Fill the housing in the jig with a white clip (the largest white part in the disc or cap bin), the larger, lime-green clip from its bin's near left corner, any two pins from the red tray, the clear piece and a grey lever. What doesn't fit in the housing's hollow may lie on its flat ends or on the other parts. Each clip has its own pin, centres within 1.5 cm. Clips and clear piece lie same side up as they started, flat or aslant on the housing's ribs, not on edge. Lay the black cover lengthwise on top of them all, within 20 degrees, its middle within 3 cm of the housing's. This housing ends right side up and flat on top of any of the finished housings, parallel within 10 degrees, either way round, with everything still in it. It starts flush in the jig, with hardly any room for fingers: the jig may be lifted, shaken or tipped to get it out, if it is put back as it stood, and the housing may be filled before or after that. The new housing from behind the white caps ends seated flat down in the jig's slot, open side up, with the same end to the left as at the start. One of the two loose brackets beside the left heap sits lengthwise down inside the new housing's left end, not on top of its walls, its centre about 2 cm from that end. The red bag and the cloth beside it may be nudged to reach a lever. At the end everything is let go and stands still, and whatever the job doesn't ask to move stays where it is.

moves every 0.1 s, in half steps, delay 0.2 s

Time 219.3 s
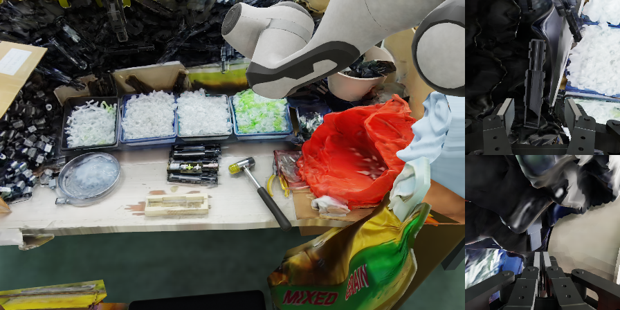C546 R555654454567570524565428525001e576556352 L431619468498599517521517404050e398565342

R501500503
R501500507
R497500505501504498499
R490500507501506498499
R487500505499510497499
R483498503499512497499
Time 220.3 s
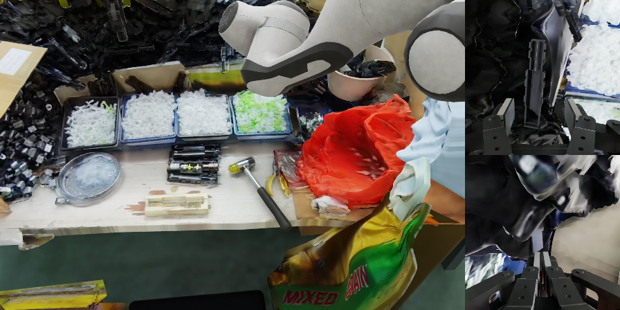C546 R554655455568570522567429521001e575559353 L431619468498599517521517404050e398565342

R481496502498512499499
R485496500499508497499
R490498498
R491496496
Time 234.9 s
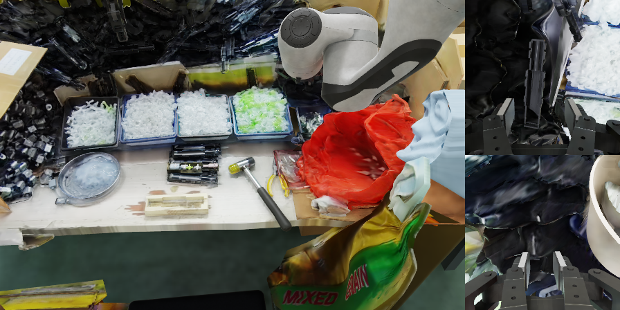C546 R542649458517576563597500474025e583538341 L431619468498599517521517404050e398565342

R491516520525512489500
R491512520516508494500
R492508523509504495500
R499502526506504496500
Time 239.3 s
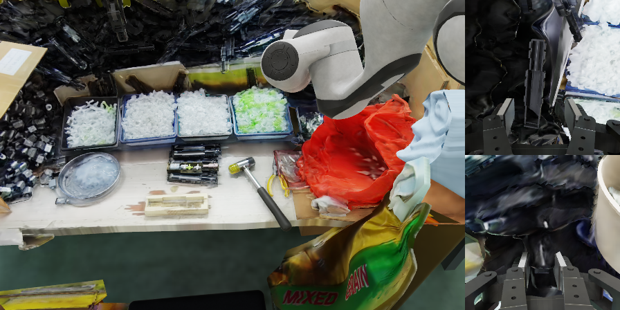C546 R541653463525564572594500467025e576544342 L431619468498599517521517404050e398565342

hold
R501498498500500500475
R501498498500500500475
R501498498500500500479
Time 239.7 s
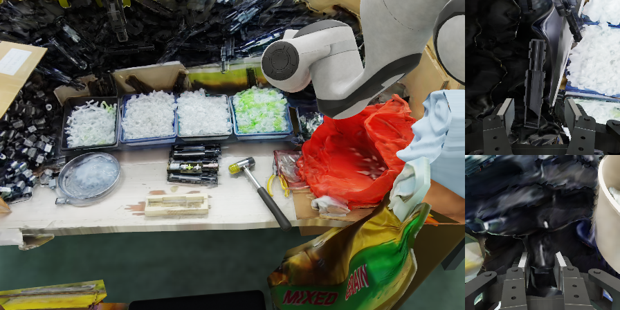C546 R541653463525564572595499468023e576544342 L431619468498599517521517404050e398565342

R501498498500500500487
R501498498500500500486
R501498498500500500486
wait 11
R501496494
R501492489
R498490479
R494488471
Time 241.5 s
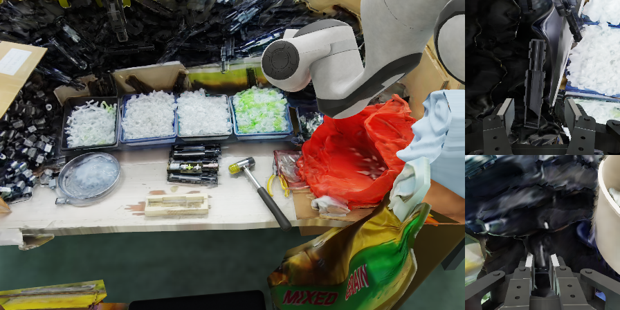C546 R541653463525564572595500468014e576544341 L431619468498599517521517404050e398565342

R486488454
R483488441
R481486432
R483484428
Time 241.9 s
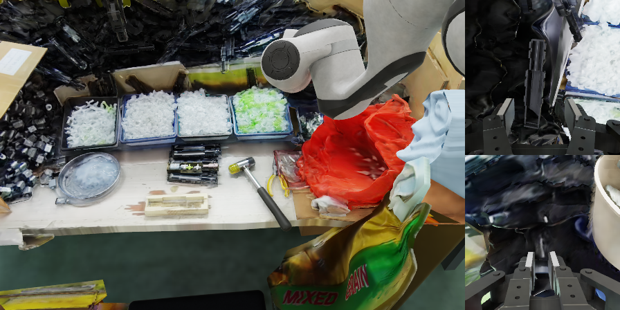C546 R540651459524565572595500469014e576542339 L431619468498599517521517404050e398565342

R486480430504504500490
R488478435504506500490
R494480446504506500490
R490470445504506500490
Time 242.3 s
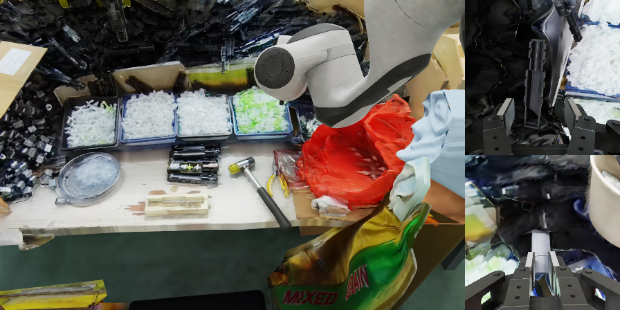C546 R536650450523566571595499470014e577538334 L431619468498599517521517404050e398565342

R487460441506506501490
R491466454506506501490
R497474468506506501490
R503486484504506500490
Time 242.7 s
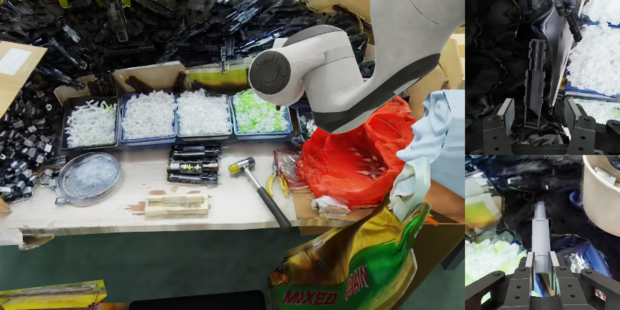C546 R534647443523566571595499470014e578534330 L431619468498599517521517404050e398565342

R508494493504506500490
R508498497504506500490
R505498498504506500490
R503498499504506500490
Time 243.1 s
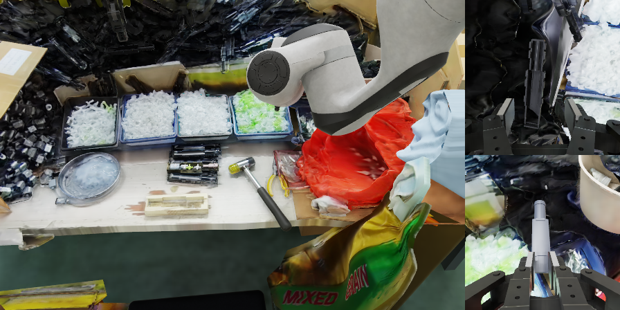C546 R533644439523566572595499470014e579532328 L431619468498599517521517404050e398565342

hold
R497496501
R498498504
R498498504
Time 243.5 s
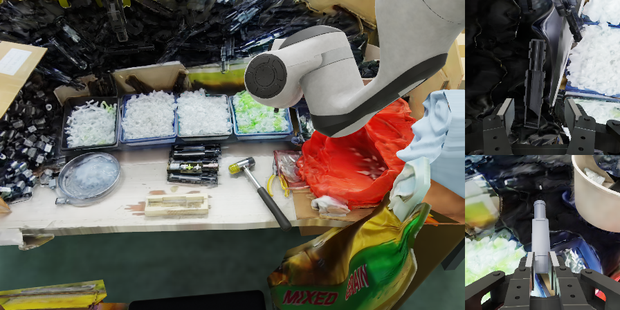C546 R534645439526565572595499467014e579532327 L431619468498599517521517404050e398565342

R498498504
R498498504
R498498504
R498500504
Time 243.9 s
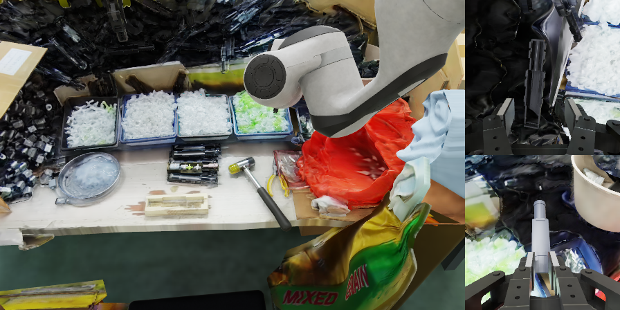C546 R533644439526564572594499467014e579532327 L431619468498599517521517404050e398565342

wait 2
R487502494500482500490
R474504484500466500490
R467508471498454504490
R470512460495450502490
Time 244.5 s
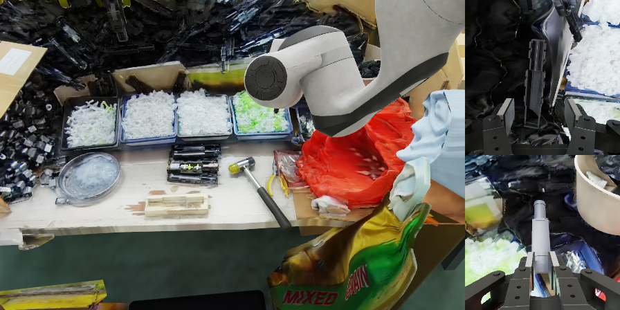C546 R532644439523563574596499471014e580532327 L431619468498599517521517404050e398565342

R475512453495450502490
R476510452493448501490
R474510451493448501490
R474510451493448501490
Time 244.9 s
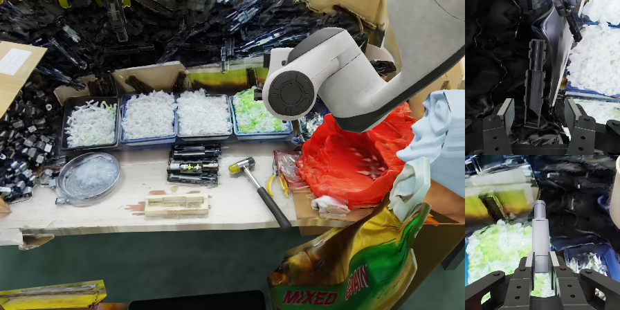C546 R526645435503562578600498497014e581531327 L431619468498599517521517404050e398565342

R474510452493448501490
R471510453493448501490
R465510457495448502490
R460510464495450502490
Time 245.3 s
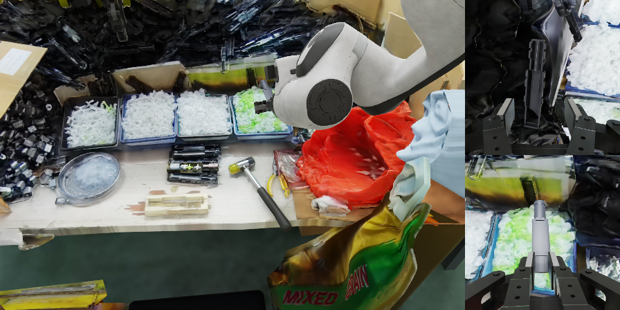C546 R521646429481563576597498525014e584529327 L431619468498599517521517404050e398565342

R454512466494450499490
R453516467494450499490
R450520470492450498490e587528593
R450526475492448498490e626552629
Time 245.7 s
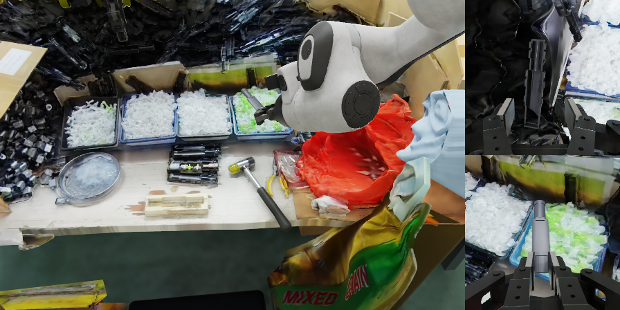C546 R515646423461562568586498551014e588530330 L431619468498599517521517404050e398565342

R451530477493444497490e643576648
R445530481495438497490e646600656
R437526484496434500490e634618653
R433522487496434505490
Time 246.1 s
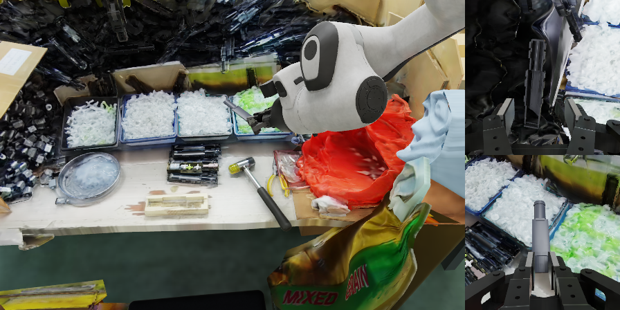C546 R509648418448564557573498569014e598533340 L431619468498599517521517404050e398565342

R431526488494438504490
R429532478494438504490
R425534472497436503490
R427532468497436503490
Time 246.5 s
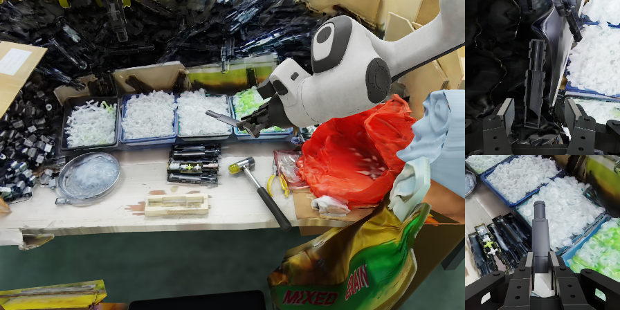C546 R503649416435565540550498586014e613545356 L431619468498599517521517404050e398565342

R432534471498436504490
R436536472498436504490
R443550476499444502490
R446564479499454502490
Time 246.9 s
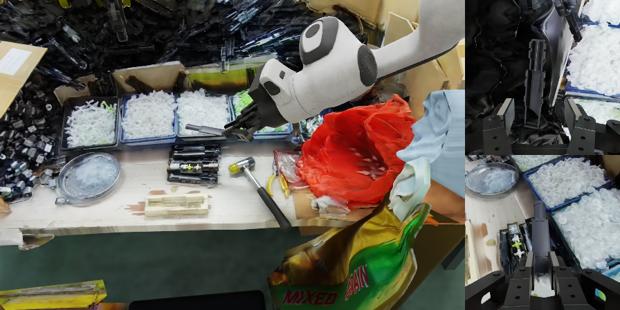C546 R494651412426565519524499597014e611558365 L431619468498599517521517404050e398565342

R459558483499468502490
R471560487499478502490e449564516
R483558490500484500490e460550510
R488552492498488499490
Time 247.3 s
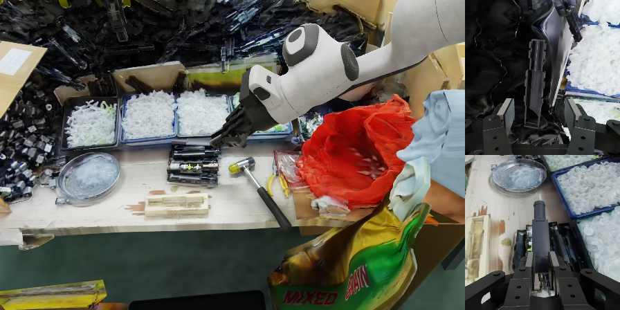C546 R488656409424564506507499600014e604569369 L431619468498599517521517404050e398565342

R488542492497490501490
R486532491498490504490
R486524491498492504490
R489524490497492503490e483524503
